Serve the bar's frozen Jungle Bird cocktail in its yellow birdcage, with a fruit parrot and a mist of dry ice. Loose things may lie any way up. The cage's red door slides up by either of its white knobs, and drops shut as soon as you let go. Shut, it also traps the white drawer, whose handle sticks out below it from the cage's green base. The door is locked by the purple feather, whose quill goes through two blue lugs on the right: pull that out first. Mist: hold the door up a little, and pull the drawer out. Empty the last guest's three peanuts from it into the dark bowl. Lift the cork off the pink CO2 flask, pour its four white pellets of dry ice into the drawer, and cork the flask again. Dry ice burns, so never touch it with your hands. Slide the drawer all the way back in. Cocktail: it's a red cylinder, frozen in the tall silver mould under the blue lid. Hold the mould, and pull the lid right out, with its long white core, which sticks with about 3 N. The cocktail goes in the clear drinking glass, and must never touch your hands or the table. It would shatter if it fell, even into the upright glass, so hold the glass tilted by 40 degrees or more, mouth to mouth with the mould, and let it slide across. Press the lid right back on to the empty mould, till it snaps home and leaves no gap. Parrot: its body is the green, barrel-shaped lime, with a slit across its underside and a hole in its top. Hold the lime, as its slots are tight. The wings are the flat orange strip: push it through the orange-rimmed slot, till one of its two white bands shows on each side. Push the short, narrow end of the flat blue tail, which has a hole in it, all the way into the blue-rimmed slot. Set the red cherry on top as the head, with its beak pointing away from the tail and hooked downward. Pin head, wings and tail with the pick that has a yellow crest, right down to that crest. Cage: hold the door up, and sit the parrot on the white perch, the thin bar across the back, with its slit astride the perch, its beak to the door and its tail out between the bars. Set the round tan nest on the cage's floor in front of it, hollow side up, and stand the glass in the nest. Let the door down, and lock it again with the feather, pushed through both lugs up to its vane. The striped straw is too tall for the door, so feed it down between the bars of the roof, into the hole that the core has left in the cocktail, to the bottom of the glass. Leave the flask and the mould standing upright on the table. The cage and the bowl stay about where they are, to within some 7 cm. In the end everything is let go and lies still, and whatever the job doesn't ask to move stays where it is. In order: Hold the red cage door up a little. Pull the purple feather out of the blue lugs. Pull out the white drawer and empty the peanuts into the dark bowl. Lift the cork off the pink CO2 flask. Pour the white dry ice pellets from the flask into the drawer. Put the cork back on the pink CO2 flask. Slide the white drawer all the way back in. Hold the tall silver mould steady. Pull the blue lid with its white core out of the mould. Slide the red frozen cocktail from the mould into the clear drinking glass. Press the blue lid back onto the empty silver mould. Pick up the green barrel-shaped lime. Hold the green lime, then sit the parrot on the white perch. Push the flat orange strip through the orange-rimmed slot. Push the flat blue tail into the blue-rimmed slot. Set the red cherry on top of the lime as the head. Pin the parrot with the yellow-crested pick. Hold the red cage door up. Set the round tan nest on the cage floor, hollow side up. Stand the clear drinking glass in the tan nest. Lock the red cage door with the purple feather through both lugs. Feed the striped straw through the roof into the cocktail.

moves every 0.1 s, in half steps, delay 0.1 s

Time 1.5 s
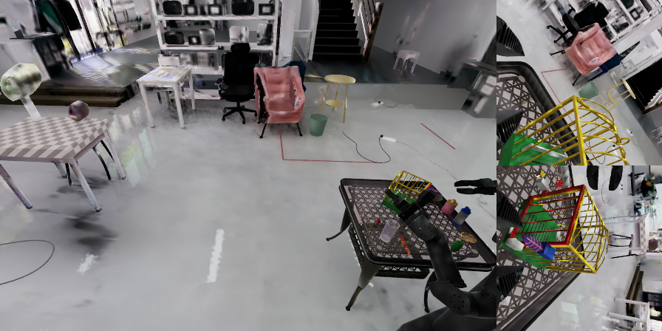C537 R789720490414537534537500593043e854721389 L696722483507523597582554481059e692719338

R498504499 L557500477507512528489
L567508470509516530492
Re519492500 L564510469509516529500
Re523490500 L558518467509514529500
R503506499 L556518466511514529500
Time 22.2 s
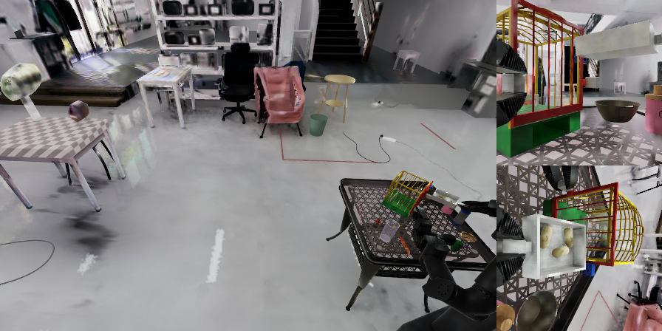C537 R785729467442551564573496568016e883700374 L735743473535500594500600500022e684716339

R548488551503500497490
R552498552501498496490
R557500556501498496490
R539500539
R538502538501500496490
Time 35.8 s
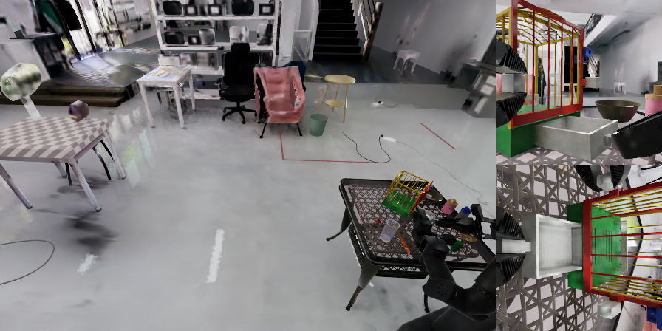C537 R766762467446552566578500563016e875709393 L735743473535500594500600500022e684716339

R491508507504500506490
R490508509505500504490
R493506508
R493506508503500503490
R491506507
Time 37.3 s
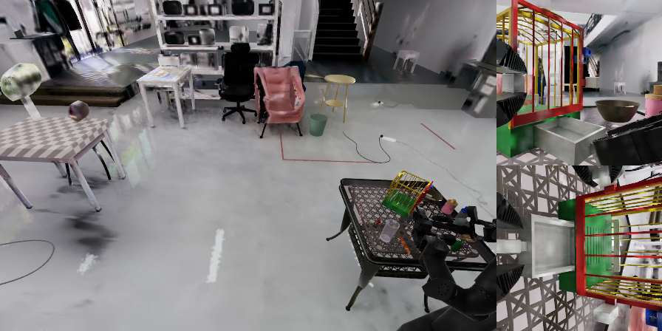C537 R763765471444545569578501563039e872712392 L735743473535500594500600500022e684716339

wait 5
R512480483
R524460468499498497500
R516432478494494494500
R502410494491492490500
R498384518491488489505
R504378531489486483505e482506566
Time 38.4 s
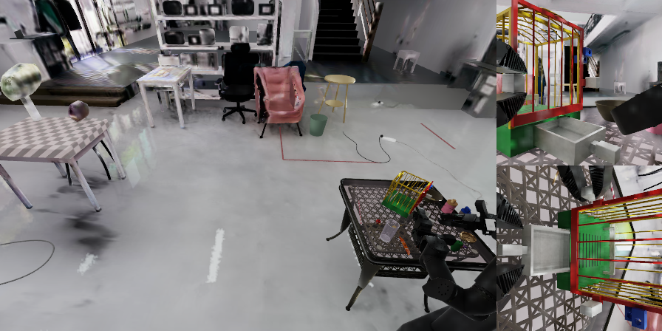C537 R766752465444555562575501566040e878706396 L735743473535500594500600500022e684716339

R535390552489484482500e483498574
R561408563489484483500
R575444564493490483500
R571472558498494487500
R568490542493494489500
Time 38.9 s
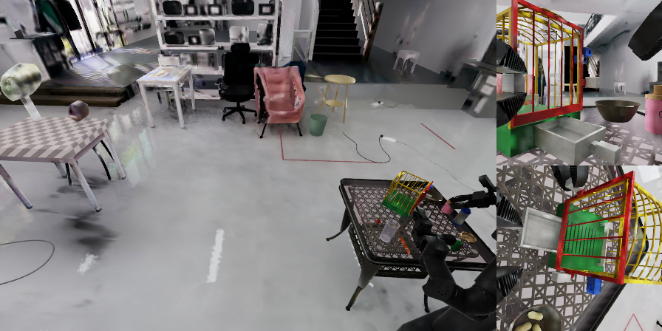C537 R778733474446571546565500576044e878701413 L735743473535500594500600500022e684716339

R549492530496498492500
R549498530498498493500e534448512
R557510526494494492500e542436508
R569512532495496490500
R548508521496498494500
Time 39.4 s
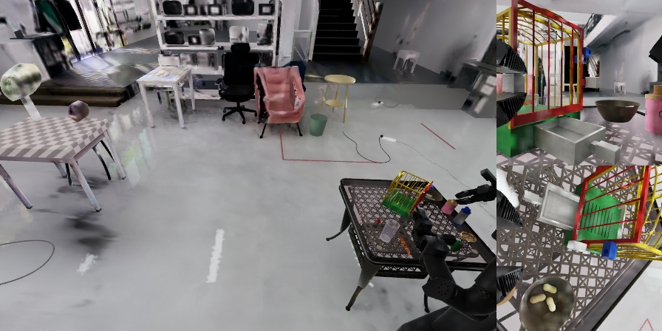C537 R792734481450577539561499580044e887688417 L735743473535500594500600500022e684716339

R540508518496498494500
R537508515496498494500
R536506519498498495500
R527506514
R524504510
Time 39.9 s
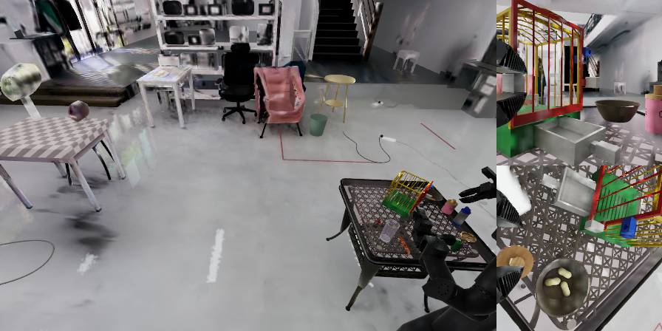C537 R801736486452580535558500581044e892680417 L735743473535500594500600500022e684716339

R519504507499500497500
R517502506
R514502507499498497500
R513502506
R513502506
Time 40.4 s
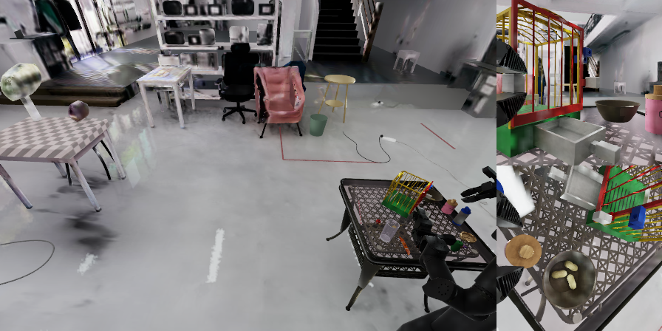C537 R806737487453582533558500582044e893677416 L735743473535500594500600500022e684716339

R513502505499500497500
R509500503
R501498503
hold
hold
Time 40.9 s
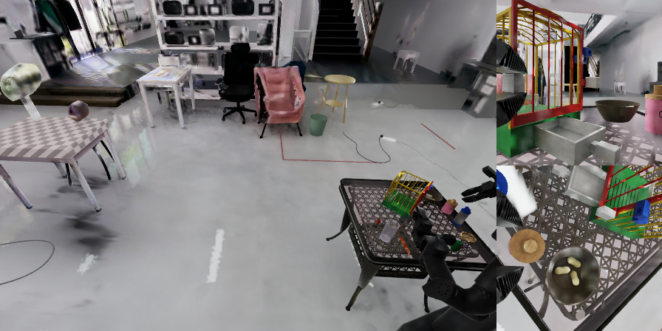C537 R807738488454582533558500582044e893678417 L735743473535500594500600500022e684716339

hold
R494508504500514500500
R487518506500528500500
R477522505499532504500
R478520509499532502500
R488512504499518502500
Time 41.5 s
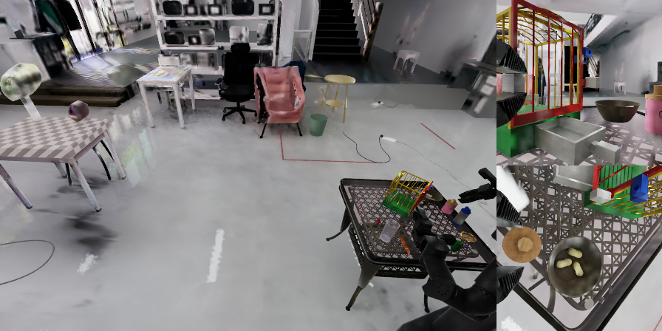C537 R805741489461582542573500568044e888687416 L735743473535500594500600500022e684716339

R488510504499508502500e495506502
R493514508500510500500e494504504
R492516506500510500500
R492508504500506500500
R495506502
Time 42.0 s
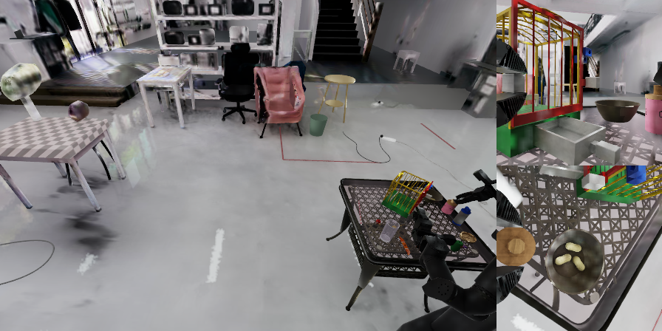C537 R803745491466582545580500560044e884693416 L735743473535500594500600500022e684716339

R496508505
R496510505
R494508506
R495508507
R497504503499500502460
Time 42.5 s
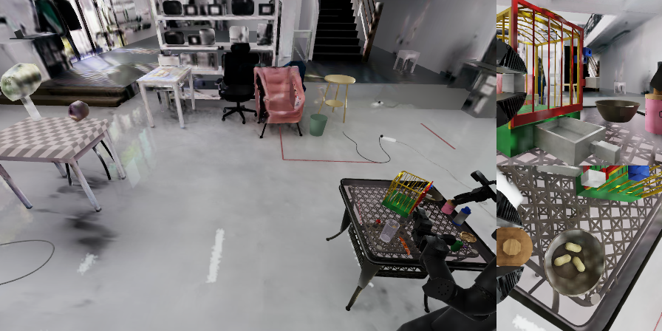C537 R801747492466582545580500560044e883695417 L735743473535500594500600500022e684716339

R497500501499502502460
R499500502502502501467
R499498502502500501484
R500498500500500500484
R500500500500500500484
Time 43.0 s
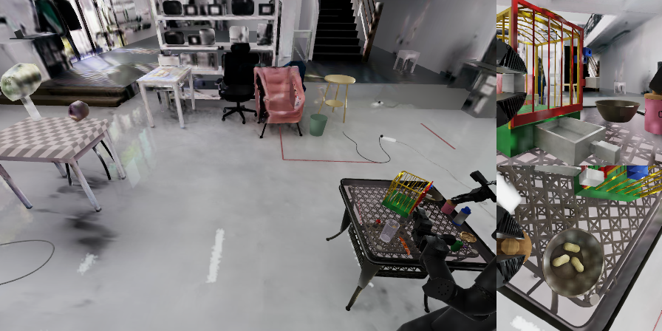C537 R801748492466582546580501560017e882695417 L735743473535500594500600500022e684716339

hold
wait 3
R500490500
R500482500
R501478503
R501478503
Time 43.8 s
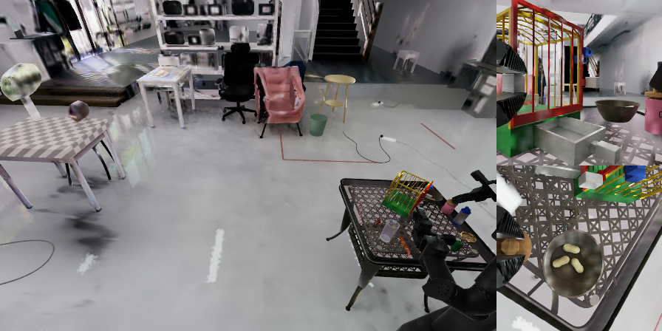C537 R801746492465582545580501560017e882695418 L735743473535500594500600500022e684716339

R492464518
R484450535e487480550
R473470554e474486557
R470500564
R462512561
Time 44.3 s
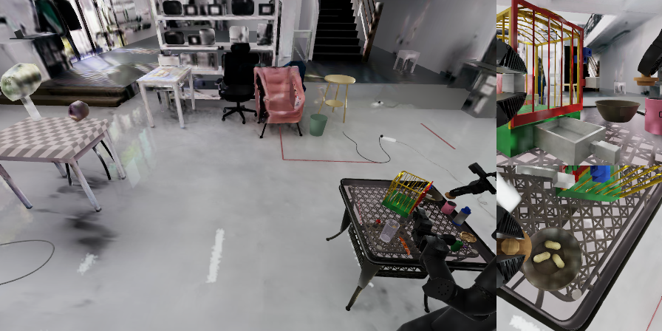C537 R796739501466582546580500559017e878692427 L735743473535500594500600500022e684716339

R476506540
R476504540e476490534
R469510553e466488543
R463512559
R474506538
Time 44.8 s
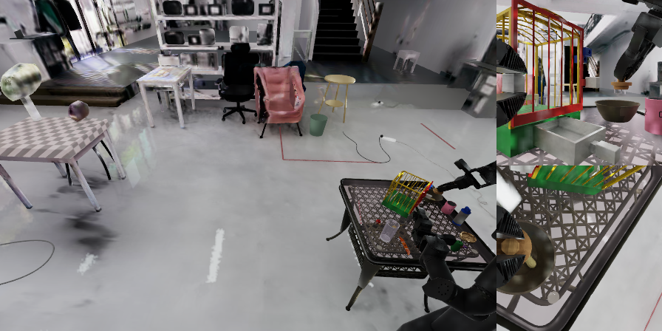C537 R788742514466582546580501559017e868693437 L735743473535500594500600500022e684716339

R474508538
R467512552
R458514555
R472508537
R471510534e469484527
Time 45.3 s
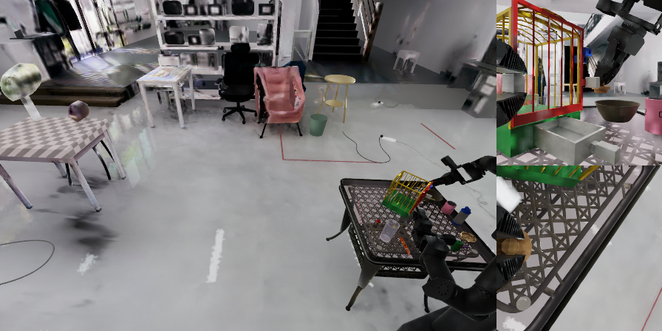C537 R781745525465582546580501560017e856692445 L735743473535500594500600500022e684716339

R463516546e455482533
R455520552
R470512532
R468518521
R457526521
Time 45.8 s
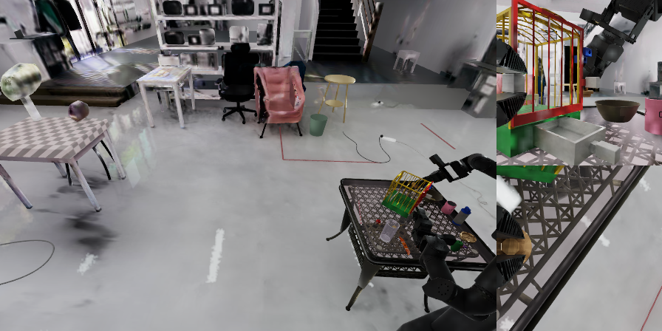C537 R772749534466582546580501559017e847690451 L735743473535500594500600500022e684716339

R448528516
R468520514
R481522506
R487524500
R489524496
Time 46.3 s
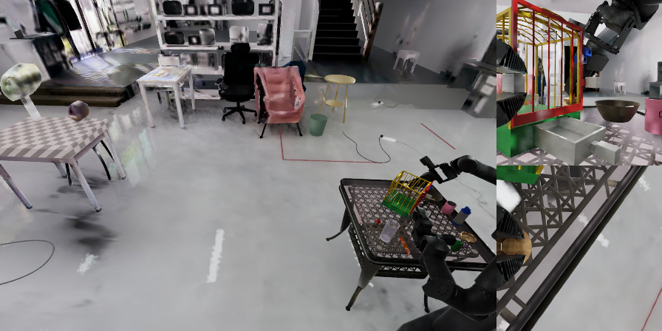C537 R763755538465582546580500559017e838690453 L735743473535500594500600500022e684716339

R491522497
R493520495
R493516495
R497514497
R499514497
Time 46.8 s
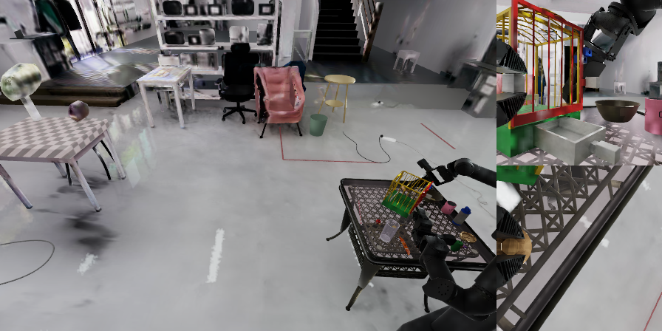C537 R761759537465582546580501560017e836692452 L735743473535500594500600500022e684716339

R501516498
R501516498
R501510498498500499526
R501506498498500499526
R499502497500500500522
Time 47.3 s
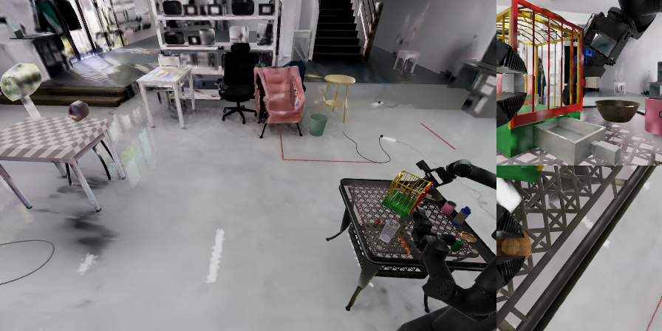C537 R761762537466582545580501559027e835692452 L735743473535500594500600500022e684716339

R500498500500500500509
hold
hold
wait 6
R512476485
R524450472502498501500
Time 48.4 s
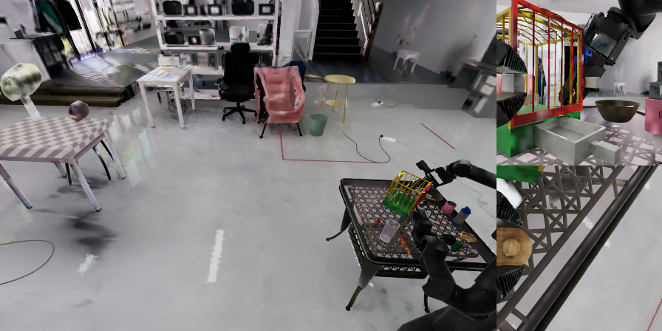C537 R762761536466582545580501559042e837692452 L735743473535500594500600500022e684716339

R542448476504492506500
R552460478506488508500
R555474481504490506500
R551478482504488508500
R558478484505484510500
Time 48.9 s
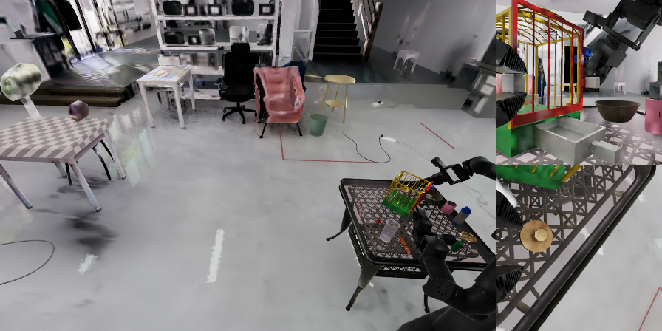C537 R773750531458579545575503566042e854690448 L735743473535500594500600500022e684716339

R570480486507484511500
R545490486504490506500e550494471
R544494482504488506536e547494468
R548484477504482512536
R572486482505484510526
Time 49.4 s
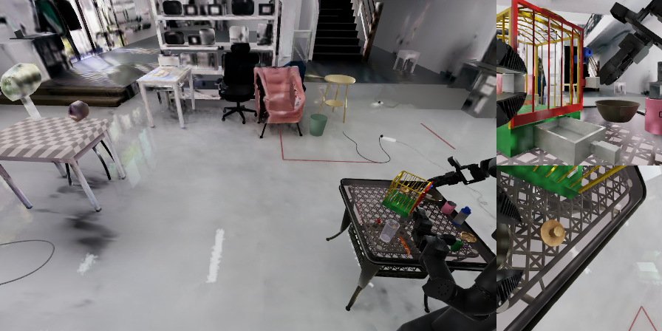C537 R789744527443571541564507577069e873685439 L735743473535500594500600500022e684716339

R564490475506482513510
R565494470508480513500
R554500472507482511500
R553506470506480513500
R558508461507476515500
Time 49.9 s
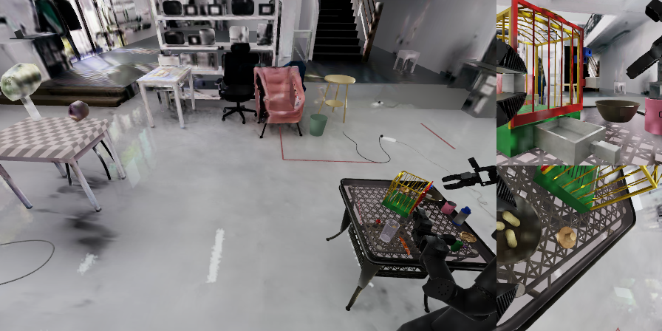C537 R801741521428561534549509587078e885678430 L735743473535500594500600500022e684716339

R548514472504486508500
R538520469505484510500
R535516455509474518500
R544540447507474517500
R532546443508474520500e481558483
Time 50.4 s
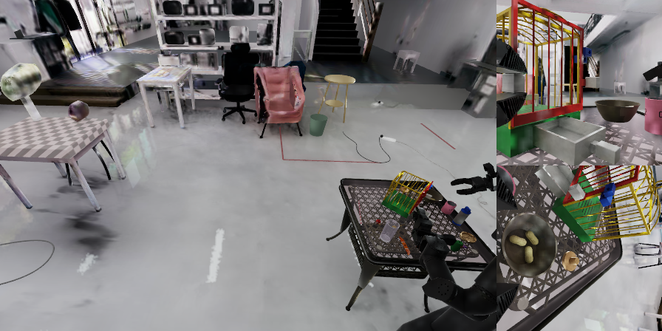C537 R811742511414547521528507596078e889678424 L735743473535500594500600500022e684716339

R516552442507476517500e469570485
R508546452506480515500
R504534465506484513500
R503530473505488510500
R499524478504492508500
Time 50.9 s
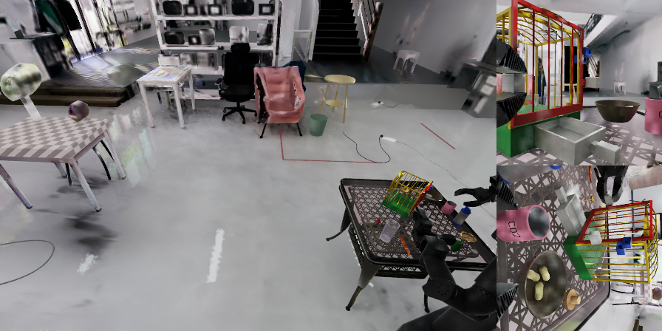C537 R814753498405532504505503600078e881693422 L735743473535500594500600500022e684716339

R498520482502494505500
R497516484502492505500
R498514489502494505500
R497512490
R499512491501496503500
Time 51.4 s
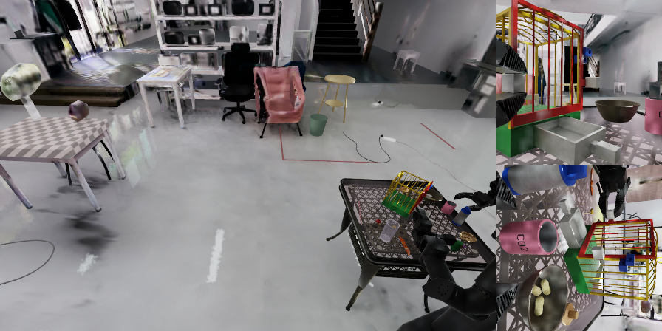C537 R814756494404528500500501600078e875698423 L735743473535500594500600500022e684716339

R498512489501494503500
R496510492
R499508491501496503500
R498506493
R497502501
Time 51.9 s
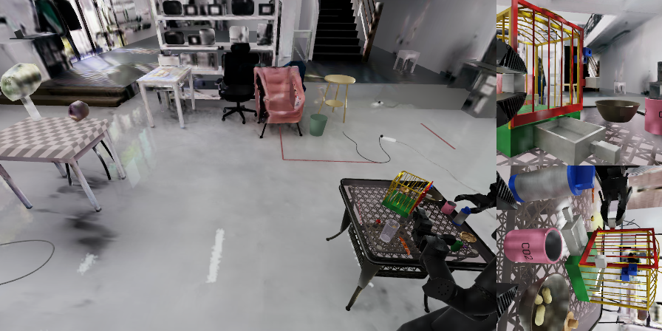C537 R814758492404526496496500600078e872701424 L735743473535500594500600500022e684716339

hold
hold
hold
R475506498
R457512496
R457512489
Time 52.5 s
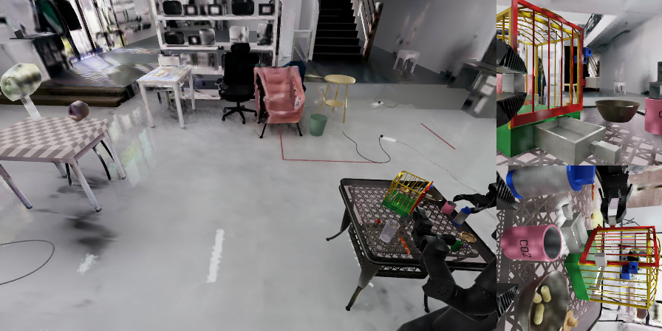C537 R811759492403526497497499600078e871701424 L735743473535500594500600500022e684716339

R467510493
R470510494
R473508493
R479506495
R487506495
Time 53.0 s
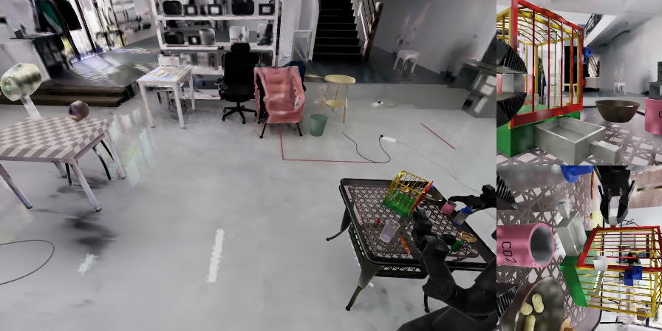C537 R803761491403526496496500600078e870703424 L735743473535500594500600500022e684716339

R489504496
R488504498
R484504497
R484504497
R486504497
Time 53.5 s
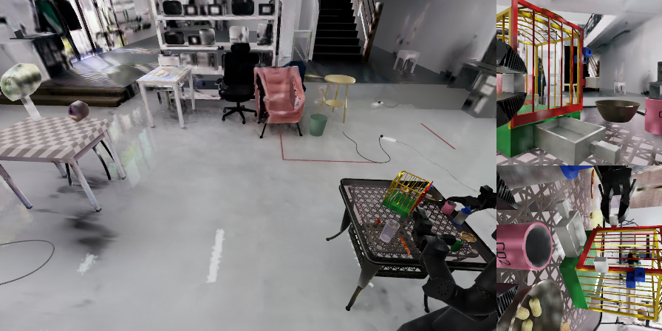C537 R800762491403526496496500600078e869704424 L735743473535500594500600500022e684716339

R490504499499500502460
R494502498499500502460
R498502499500500500460
R500500500500500500460
R500500500500500500460
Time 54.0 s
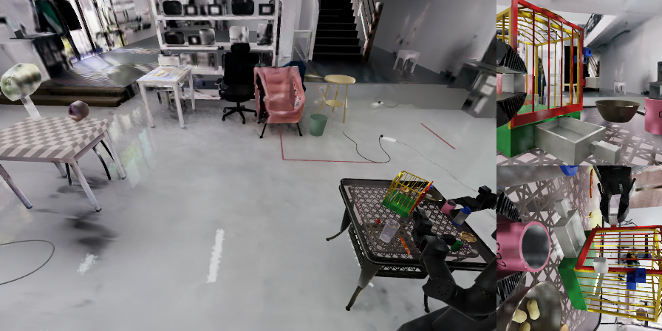C537 R799762491403525496496500600050e868704424 L735743473535500594500600500022e684716339

R500500500500500500460
R500500500500500500460
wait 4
R500476500
R500452500
R496428494499506497490
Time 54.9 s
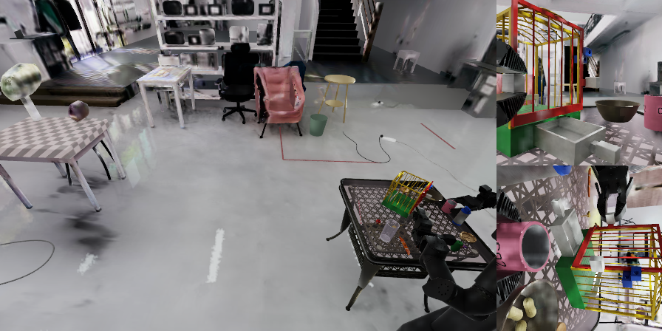C537 R799759491403525497497500600050e871701423 L735743473535500594500600500022e684716339

R489414490497512497490
R486398480495512496490
R482392479495516496490
R469404474496518494490
R455420465494518494490e544404488
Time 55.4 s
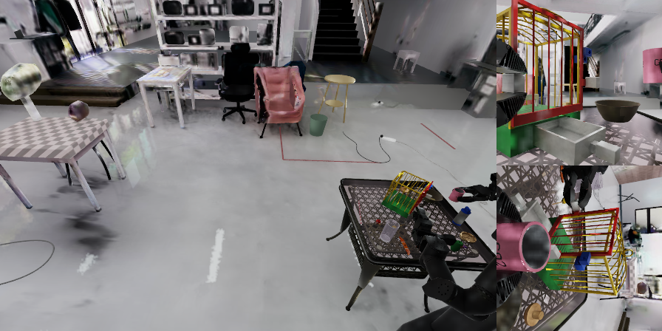C537 R796732491405529514516503599050e891679418 L735743473535500594500600500022e684716339

R441454456493516495490e524438491
R435478454494516498490
R439492456492516497490
R438496458493514495490
R434498458494514498490
